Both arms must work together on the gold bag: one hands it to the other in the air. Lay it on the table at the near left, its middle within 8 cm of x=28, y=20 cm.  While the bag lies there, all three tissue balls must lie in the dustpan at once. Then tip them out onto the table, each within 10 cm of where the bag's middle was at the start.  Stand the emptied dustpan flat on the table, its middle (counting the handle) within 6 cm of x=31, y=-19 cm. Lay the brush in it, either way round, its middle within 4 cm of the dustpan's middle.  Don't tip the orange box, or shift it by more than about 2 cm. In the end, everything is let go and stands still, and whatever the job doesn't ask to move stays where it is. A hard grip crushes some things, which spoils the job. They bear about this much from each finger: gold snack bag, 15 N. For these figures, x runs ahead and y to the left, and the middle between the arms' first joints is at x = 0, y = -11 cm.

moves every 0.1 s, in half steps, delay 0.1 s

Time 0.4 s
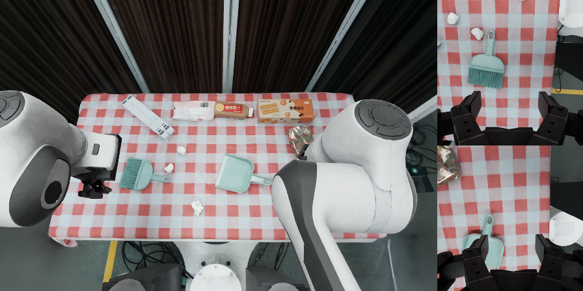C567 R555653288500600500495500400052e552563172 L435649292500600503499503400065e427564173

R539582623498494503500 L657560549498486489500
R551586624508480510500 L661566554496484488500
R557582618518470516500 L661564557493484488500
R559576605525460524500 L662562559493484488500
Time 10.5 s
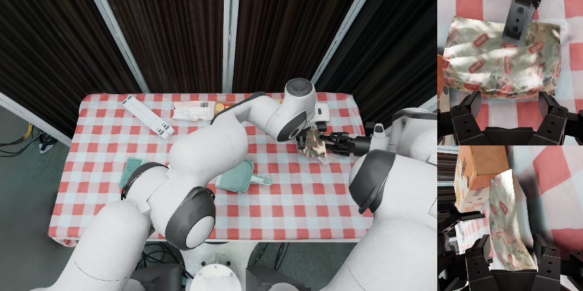C567 R601714343420549536544587479050e586598267 L583714346531595498492500400065e477625271

L502500497
hold
hold
hold
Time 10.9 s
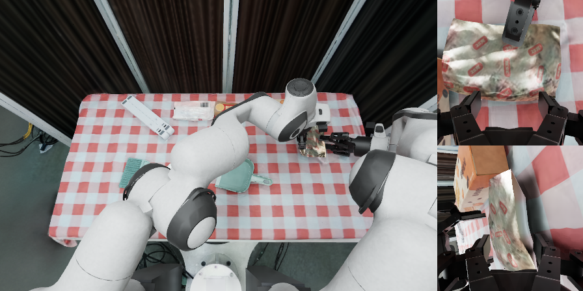C567 R602714343420549536544587479050e586599267 L583714346531595498491500400065e477625271

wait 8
L499506502500502500500
L498514506500504500500
L496518507499506502500
L497520508
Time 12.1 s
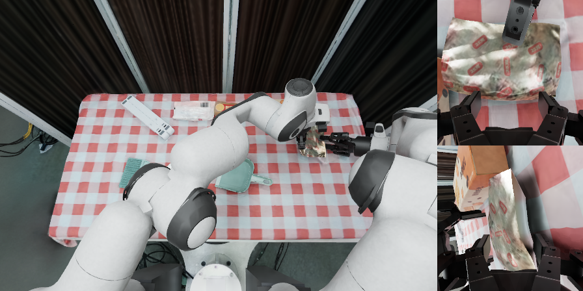C567 R602714343420549535544587479050e586598267 L583714346531595497490500400065e477626271

L497518508
L498514511
L497512508
L497508508
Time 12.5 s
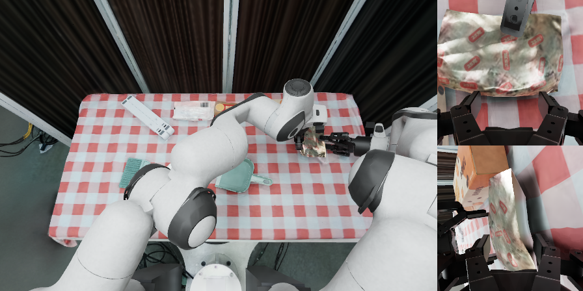C567 R602714343420549535544587479050e586599267 L582716346530595496488499401065e477627271

L498506506
L501506506
L503506502
L503506502
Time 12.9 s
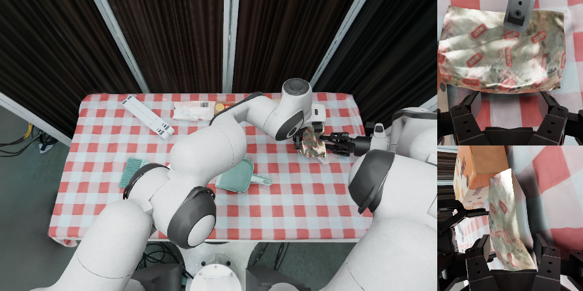C567 R602714343420549535544587479050e586599267 L581717347530595496488499401065e477627272

L504506500
L504506500
L503506502
L503504502
L505502503
L505500503
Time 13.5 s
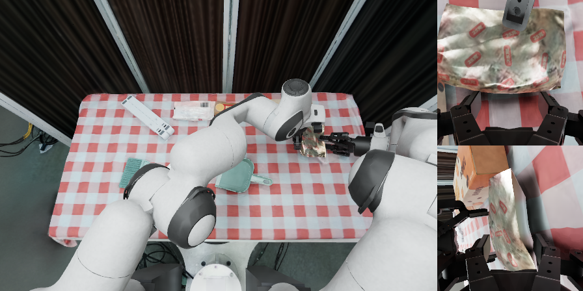C567 R602714343420549535544587479050e586599267 L581717347530595496488499401065e477627272

L503498502
L503498502
hold
hold
hold
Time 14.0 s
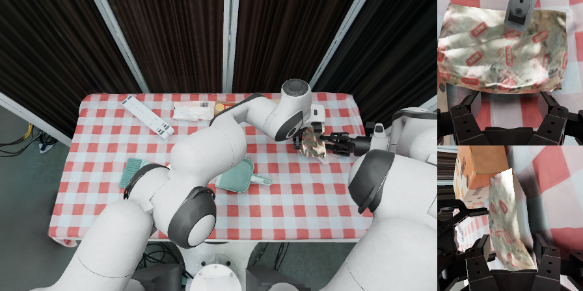C567 R602714343420549535544587479050e586599267 L581717347530595496489500401065e477628272

hold
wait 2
L510490499
L516480501
L521486501
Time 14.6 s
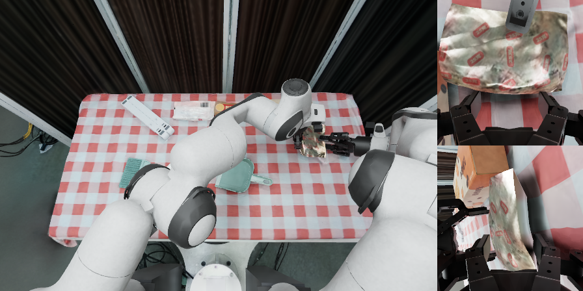C567 R602714343420549535544587479050e586599267 L582717348531595496489500401065e477628272

L521494497
L514508497
L507518497
L496518500
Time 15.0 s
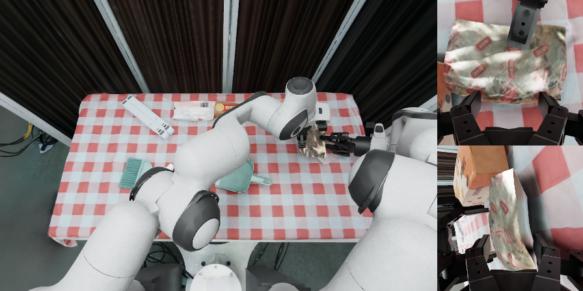C567 R602714343420549535544587479050e586598267 L585715347531595497488500401065e479631270

L487514501
L484514499
L480514501
L481514500
L481512500
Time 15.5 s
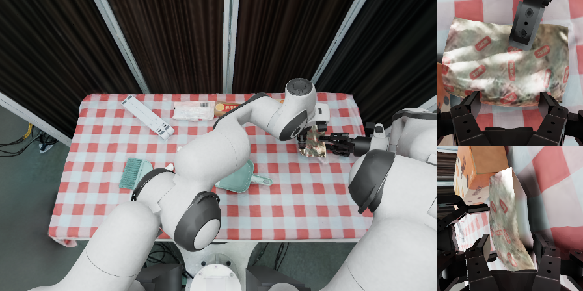C567 R601714343420549536544587479050e586598267 L585716348532595496489500401065e479632270

L484512499
L485512497
L485512497
L485512497
L485510497
L488510497
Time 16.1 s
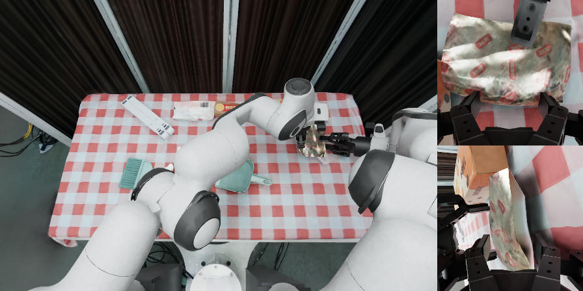C567 R601714343420549536544587479050e586598267 L584717348532595496489500401065e479632271

L489508495
L489506495
L491504496
L493500496
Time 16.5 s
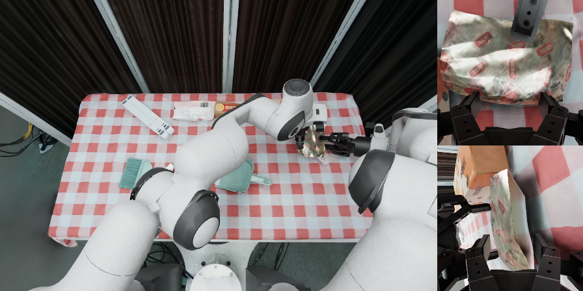C567 R601714343420549536544587479050e586598267 L584718348532595496489500401065e478632271

L495498497
hold
hold
L503496499
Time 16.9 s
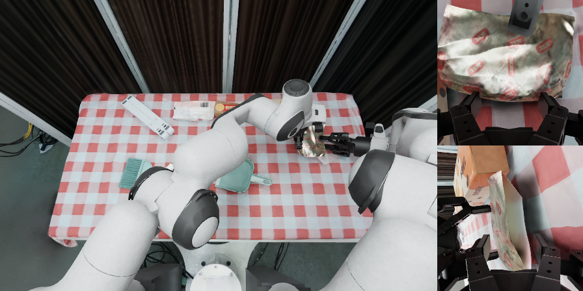C567 R601714343420549536544587479050e586598267 L582718348530595496488499401065e478631271

L504496500
L504496500
L504496500
L504494500
L504496500
R497500501 L503500499
R497500501503498499500 L500504500
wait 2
R491500503
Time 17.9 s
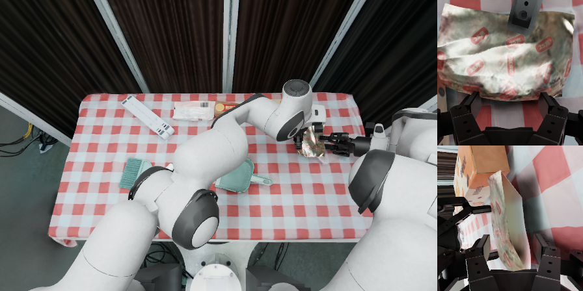C567 R601714342420549536544587479050e586598267 L582719348530595496488499401065e478631271

R484500506
R479500510
R475500513
R474500519
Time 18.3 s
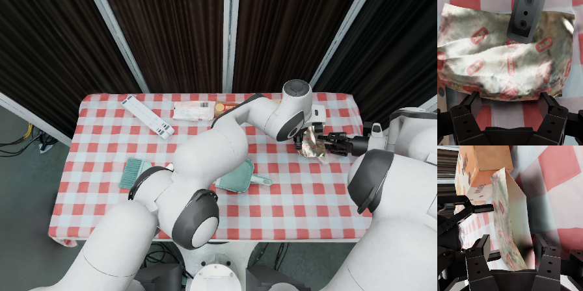C567 R599714343420548535544588480050e585598267 L582719347530595496488499401065e478631271

R473500520
R471502522
R500500500500500500500 L500500500
R500500500
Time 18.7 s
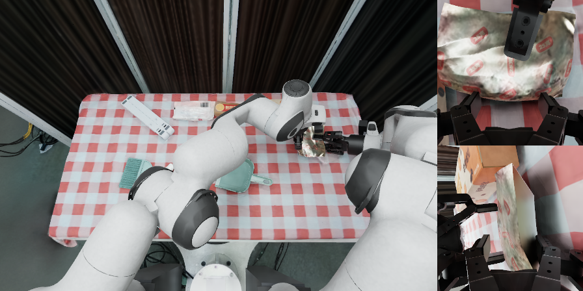C567 R596714344419548534544587481050e584598268 L582719347530595496488500401065e478631271

R510500495
R512500493
R510492495
R510486495
R510482495
R510478495
R507480497
R501484498
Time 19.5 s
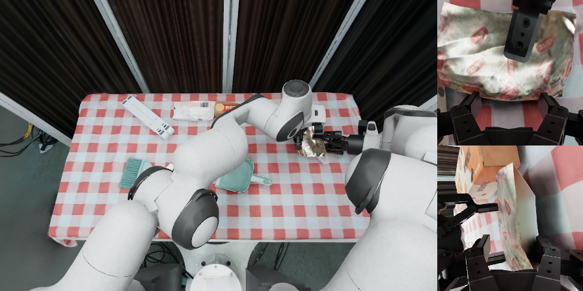C567 R595714344419548534544587481050e584597267 L582719348530595496488500401065e478631271

R497490501
R493492503
R490494505
R488496507
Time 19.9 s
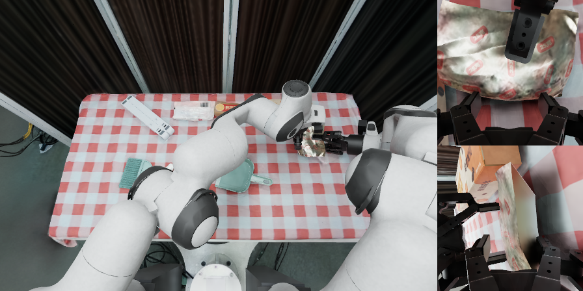C567 R595714344419548534544588481050e584597267 L582719348530595496488500401065e478631271

R494494506
R498492506
R501488506 L494494501
R501484506 L489492502
R501486506500500500478 L482488502
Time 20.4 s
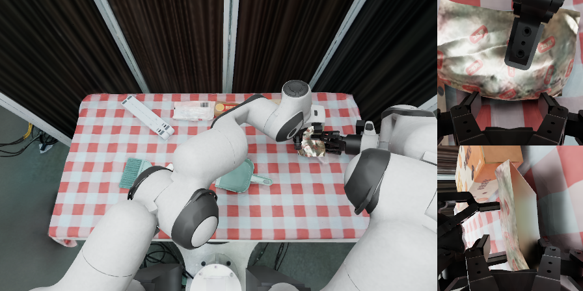C567 R593714344419548533544588481050e583597267 L582719348530595496488500401065e478630271

R502486504500502500478 L479486503
R505488503500502500480 L482484502
R506490502500502500494 L490484501
R508490503 L496486500
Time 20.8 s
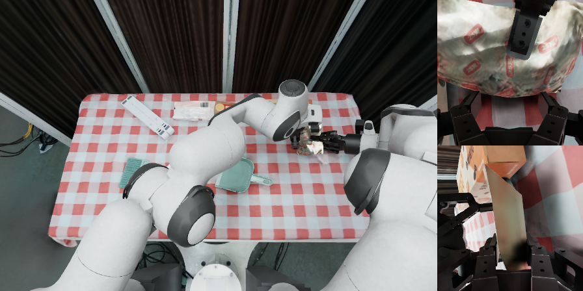C567 R593713344419548533544588481028e583596267 L579719348530595496489499401065e476628272

R509490501 L500486500
R509492501 L502486501
R509492501 L501486503
R507494500 L501488503
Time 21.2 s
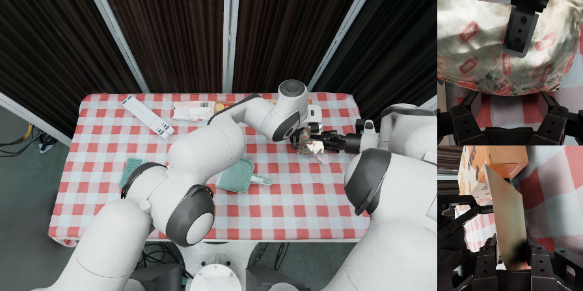C567 R593712345419548534545588482028e583596267 L579719348530595496489500401065e476627272

R506498499 L501490503
R506502499 L502494501
R504504498
R504504498
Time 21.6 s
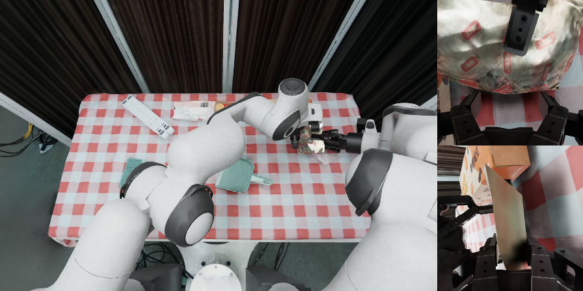C567 R593712345419548534544588481028e583595267 L579717348530595497489500401065e475626272

hold
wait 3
L486484503
L475466505
L440438501489496495500
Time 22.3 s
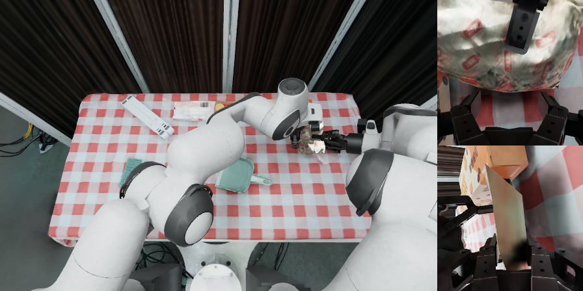C567 R594712345419548534544588481028e583595267 L579717348530595496489500401065e474625273

L411416497479490491500
R493482496 L377410485462482485500
R488462490501498503500 L351412473450474482500
R454432475503498509500 L337426457441472481500
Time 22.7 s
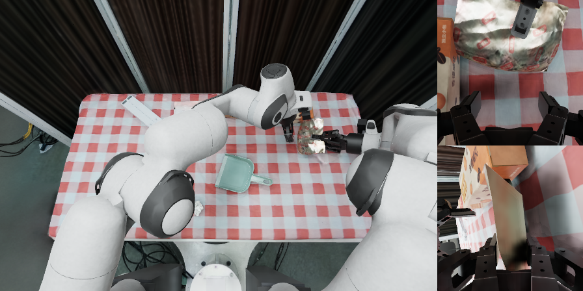C567 R594712344419548534544588481028e583595266 L569705349539591486496487401065e464614276

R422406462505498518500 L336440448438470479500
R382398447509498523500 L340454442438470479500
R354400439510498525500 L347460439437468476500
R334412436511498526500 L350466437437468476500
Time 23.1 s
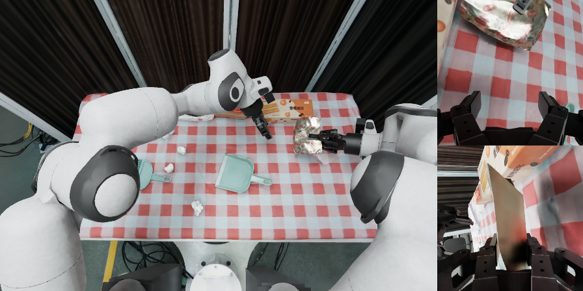C567 R585702340415541533537591483028e581588262 L544695344554577466508455411065e442601278

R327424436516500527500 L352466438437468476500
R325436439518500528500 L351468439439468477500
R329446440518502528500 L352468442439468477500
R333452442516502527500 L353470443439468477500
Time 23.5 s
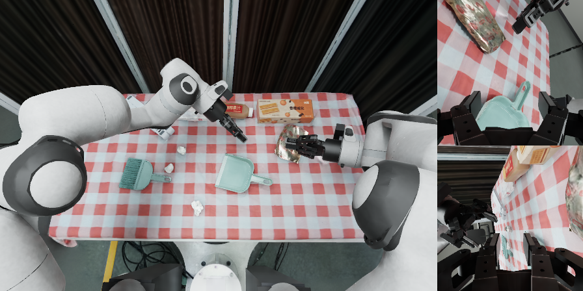C567 R559692332409527532524596487028e574579255 L521689336571553454513426434065e422596276

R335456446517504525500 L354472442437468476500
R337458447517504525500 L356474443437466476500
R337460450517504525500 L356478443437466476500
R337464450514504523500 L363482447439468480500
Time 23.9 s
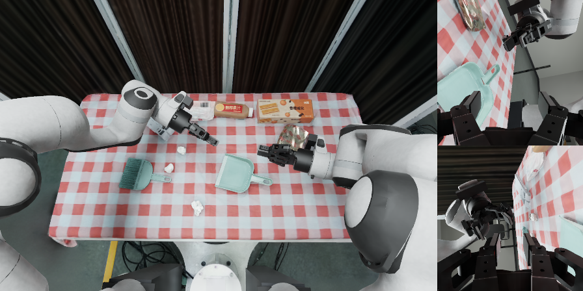C567 R533688324406512532510599493028e569575252 L498685328586525455508407464065e404594272

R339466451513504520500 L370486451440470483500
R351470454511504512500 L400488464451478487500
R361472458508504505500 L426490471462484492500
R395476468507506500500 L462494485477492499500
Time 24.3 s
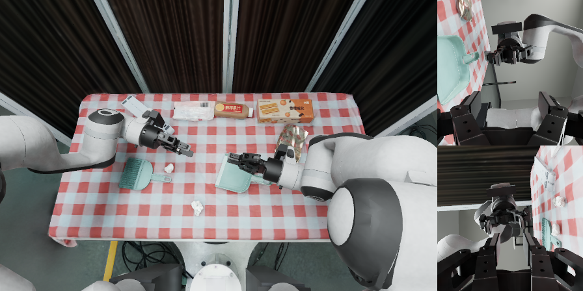C567 R508685316405501531499600497028e563573252 L478683321594502465499400491065e392595266

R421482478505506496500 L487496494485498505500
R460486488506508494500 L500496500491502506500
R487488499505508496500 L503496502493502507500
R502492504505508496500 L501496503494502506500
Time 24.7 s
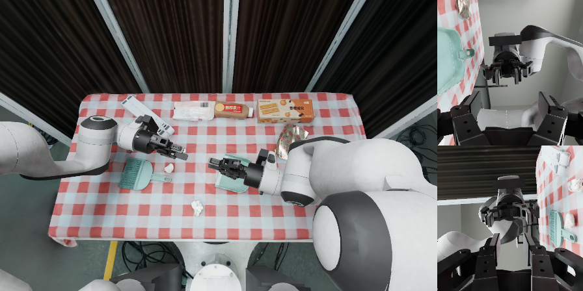C567 R495683312405499530498600497028e557571250 L475682319595498468497400497065e389595264

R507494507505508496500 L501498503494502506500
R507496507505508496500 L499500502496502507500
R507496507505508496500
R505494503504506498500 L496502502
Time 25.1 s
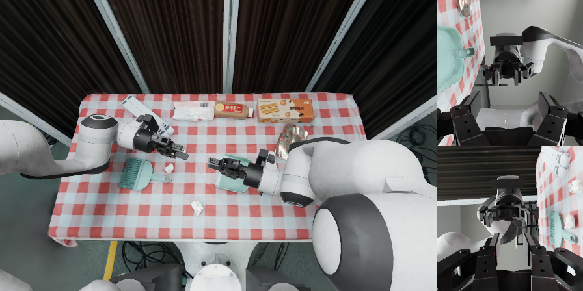C567 R495683312405500532499600498028e557571249 L475682319594499467499400499065e390594264

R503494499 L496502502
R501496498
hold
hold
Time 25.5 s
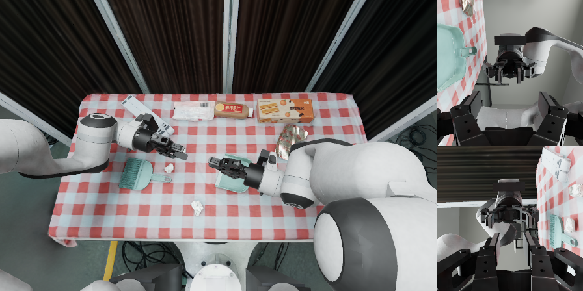C567 R496682312406500534500600499028e557570248 L475682319594501467501400500065e391593264

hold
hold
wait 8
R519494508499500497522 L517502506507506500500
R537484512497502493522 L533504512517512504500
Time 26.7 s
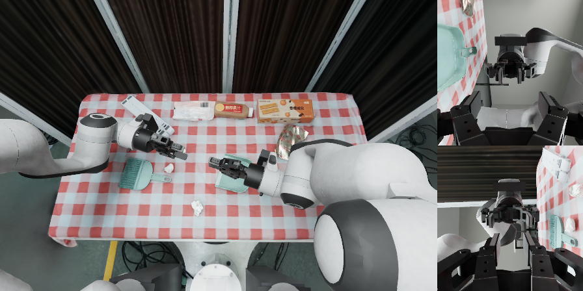C567 R496682312406500534500600499029e557569248 L475682320594501467501400500065e392593264

R582482524496502488520 L564508520531524511500
R619478534492502483509 L586514525546534518500
R654480542490502479500 L606522531559542524500
R673486550488502478500 L614526533565548528500
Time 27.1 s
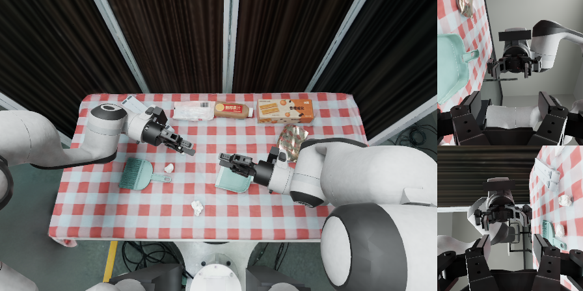C567 R506682315407507536506600498050e559568245 L484681323591509459504401487065e398592267

R679496551488502478500 L614528538568550527500
R675508549486502477500 L607530541570550528500
R669522548486500477500 L602532545571548527500
R665532547486500477500 L598534547569548526500
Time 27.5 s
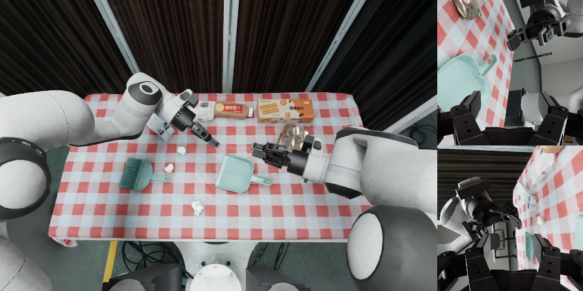C567 R534681323410519539518598493050e565567242 L504684327576536445510411455065e413592273

R664546549485500479500 L597534549569548526500
R664562552484498477500 L597538553569548526500
R663580550483498479500 L596542557569550526500
R663592550483498479500 L597546560567550525500
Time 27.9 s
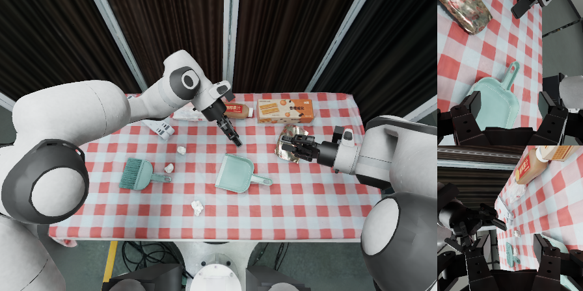C567 R558684330415532541530595488050e570569244 L521686332555564446507432427065e429593275

R643608545483498479500 L597550563567550525500
R627620539483498482500 L601552565567550525500
R585614527485498486500 L600558567567550525500
R554602516488496490500 L599560569567550525500
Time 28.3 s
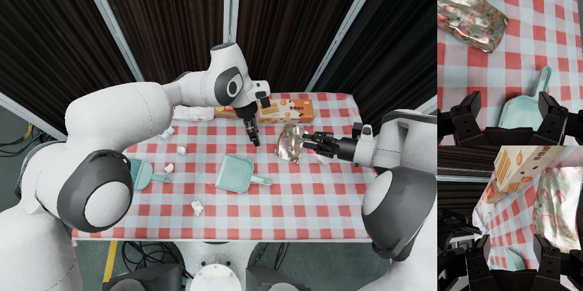C567 R579697337420544542540590482050e576577253 L538692337533586460494459409065e446597275

R529570507490494493500 L586568565564548522500
R515540503493494496500 L575574565561544520500
R511518502497494498500 L547568556550536515500
R507508500497494498500 L523560548540530512500
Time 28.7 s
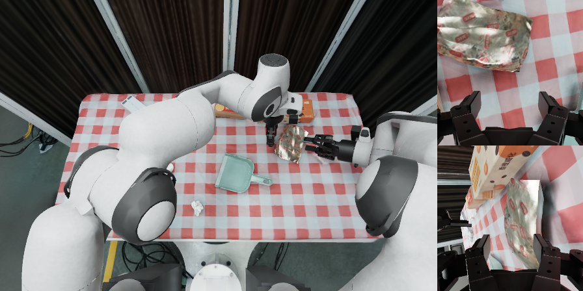C567 R583706338422548540543588479050e579584259 L553702342515597482477486404065e461603273

R507506500497494498500 L503536543526522507500
R507508497497494498500 L491514540518514505500
R506508499 L491498537513510501500
R506508499 L492492535512508500500
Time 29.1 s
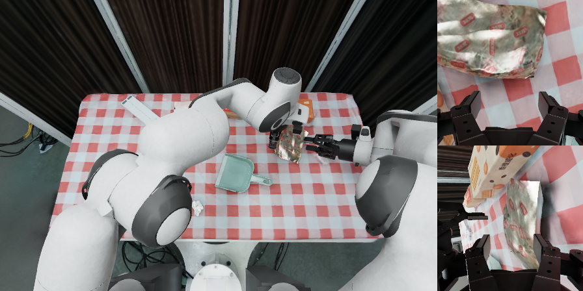C567 R584706338422549539544587480050e579584259 L555709343510599490470494405065e466607272

R503508499 L495492530512508500500
R502506501 L495494526510508499500
L497496519507506500500
L497500512506504499500
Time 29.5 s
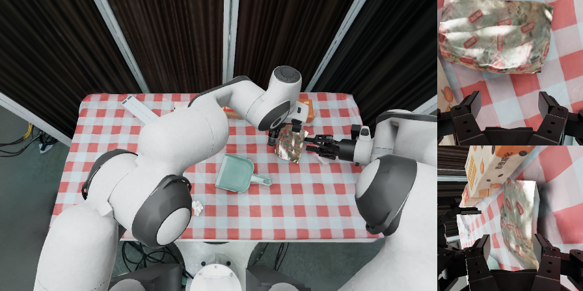C567 R584708338421549538545587479050e580585259 L555708346509599494468497405065e466607272

L498500506
R500496500
R498496499
L498504496
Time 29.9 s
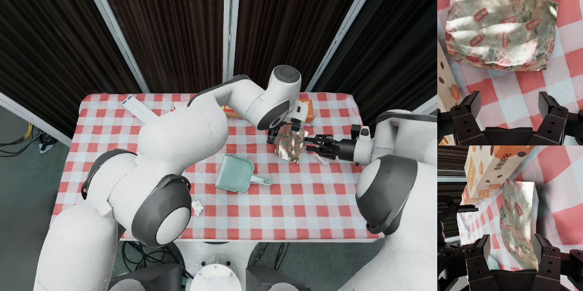C567 R584708338421549538544587479050e580585259 L554708348510599496466499406065e466607272

L498504496
L498502496
L499500497
hold
L501498498
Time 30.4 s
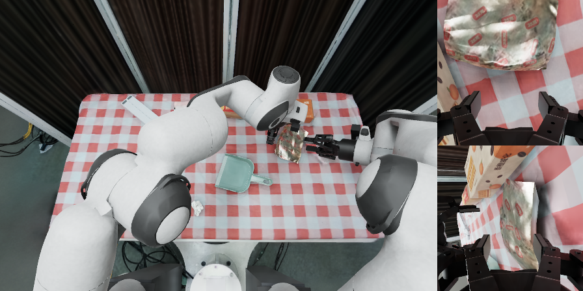C567 R584708338421549538544587479050e580585259 L554708348510599496466499406065e466607272

L501498498
L501498498
L501498498
L499498497
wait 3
R499510502
R500522504
R498532506500498500500 L504518498498500499500
R500544507 L507538497498498496500
R502546508 L511562498497498491500
R506544509 L516582498496496488500
